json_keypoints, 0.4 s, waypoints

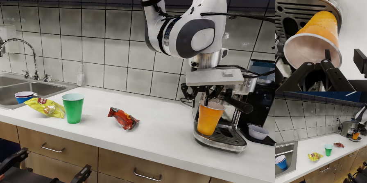R 497 -423 161, 34 -20 -92, 3 98 -21, 40. Camera -29 -272 329, 94 17 -28, 21 -97 10
{"arm": {"points": [456.3, -398.8, 271.2, 496.2, -452.6, 167.3, 497.9, -394.0, 154.8]}}

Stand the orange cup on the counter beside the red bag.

{"arm": {"points": [467.1, -404.8, 260.2, 506.6, -458.8, 156.1, 508.4, -399.9, 143.6]}}
